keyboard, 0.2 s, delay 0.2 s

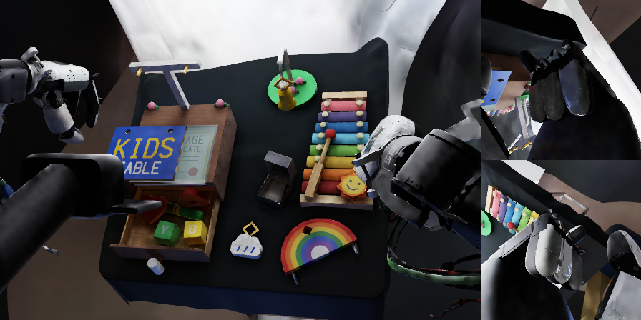R 117 597 311, 37 91 -21, 34 -34 -88, 32, tips 12 96 75, 12 39 80, 17 73 10, 36 72 1, 51 71 -11. L -435 622 547, 51 79 -34, 10 34 94, 34, tips 39 -100 74, 37 -39 77, 22 -73 14, 35 -72 0, 48 -70 -14. Camera 724, -18 80 57, 98 22 0

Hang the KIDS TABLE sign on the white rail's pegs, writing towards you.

R> z5 L> d1 f10 s7 k12 q12 l3 x2
